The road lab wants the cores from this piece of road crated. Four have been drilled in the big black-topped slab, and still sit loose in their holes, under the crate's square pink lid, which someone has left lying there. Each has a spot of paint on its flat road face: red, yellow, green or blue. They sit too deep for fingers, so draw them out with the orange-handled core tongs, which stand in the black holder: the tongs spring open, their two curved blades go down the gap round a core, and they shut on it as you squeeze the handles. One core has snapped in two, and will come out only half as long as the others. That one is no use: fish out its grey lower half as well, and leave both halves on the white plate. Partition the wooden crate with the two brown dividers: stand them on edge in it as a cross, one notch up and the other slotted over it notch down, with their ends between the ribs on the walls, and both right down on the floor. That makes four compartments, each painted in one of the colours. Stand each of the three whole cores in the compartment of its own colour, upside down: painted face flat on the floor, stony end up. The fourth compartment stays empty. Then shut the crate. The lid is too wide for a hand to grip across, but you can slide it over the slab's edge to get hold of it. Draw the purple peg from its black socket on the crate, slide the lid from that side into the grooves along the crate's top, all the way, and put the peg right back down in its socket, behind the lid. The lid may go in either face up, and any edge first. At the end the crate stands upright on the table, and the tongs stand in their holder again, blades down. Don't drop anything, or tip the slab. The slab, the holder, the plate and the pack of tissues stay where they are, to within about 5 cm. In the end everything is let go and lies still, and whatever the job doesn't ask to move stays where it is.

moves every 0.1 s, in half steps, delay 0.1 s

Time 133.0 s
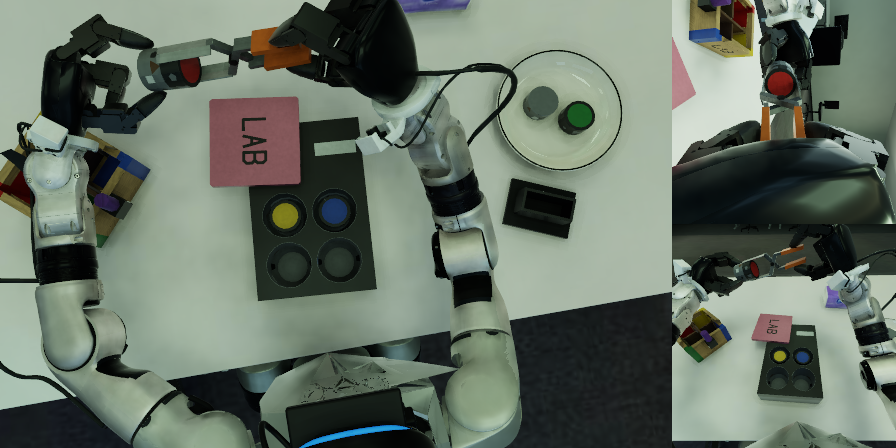C584 R486625304405529512472405511035e538660257 L448638303599494516483456588044e430644232

hold
hold
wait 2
R500500500500500502514
R500500500500500502510
R498500500500500502507
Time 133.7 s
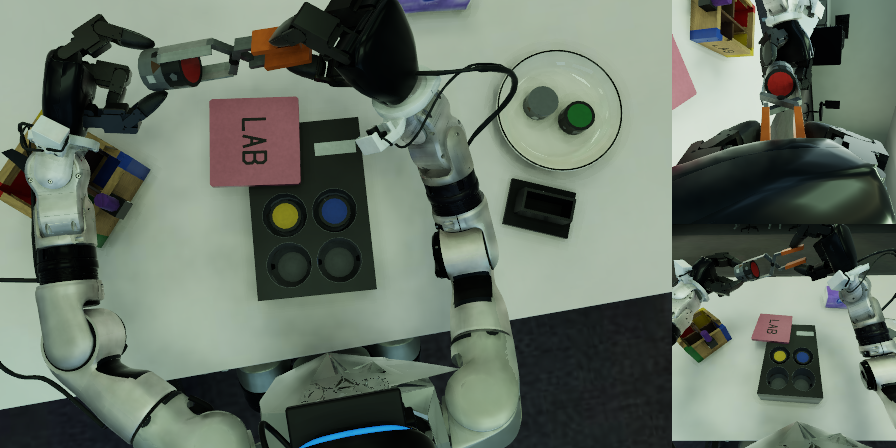C584 R486625304405529512472405511036e538660257 L448638304599495516483457589044e430644232

hold
hold
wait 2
R520496501
R536490500
R545486496499498496500
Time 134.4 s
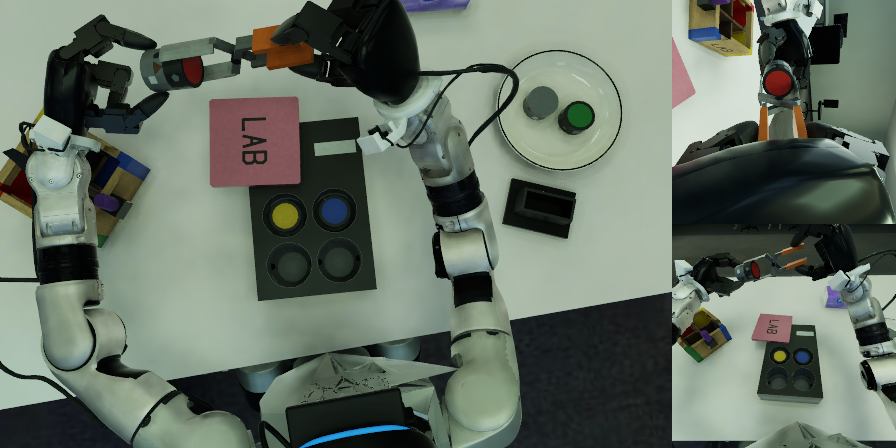C584 R488625304405529513472405511038e539660256 L448638303599495516484457589044e430644231

R542486491499498492500
R532496481499498482500 L485502495496496513490
R523504474500498476500 L471508489489492529490
R514510466500498467500 L462516483485490538490
R509514461499498461500 L464522484483490540490
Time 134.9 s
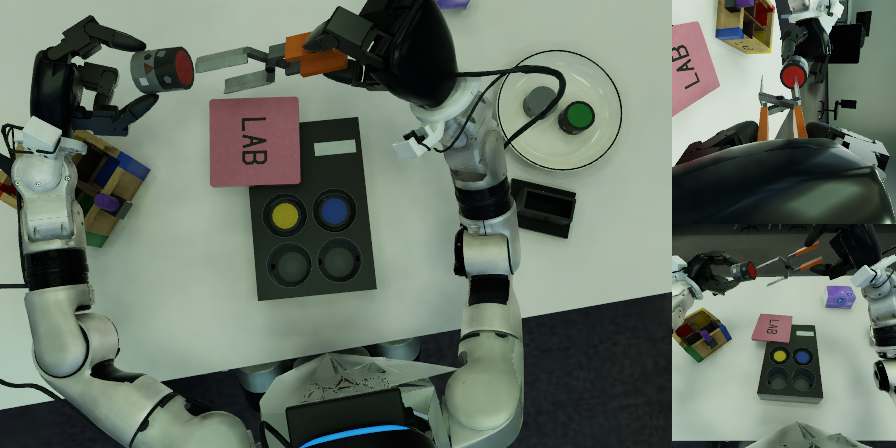C584 R495624300411543513458410510038e546659256 L444638302598509520486458590044e429641229

R505520458499500457500 L462522483481490539490
R501524458497500457500 L462522483481490539490
R501524460497500457500 L460524483481488539490
R503524462497500457500 L460524483481488539490
R505522462498500455500 L458524483481488541490
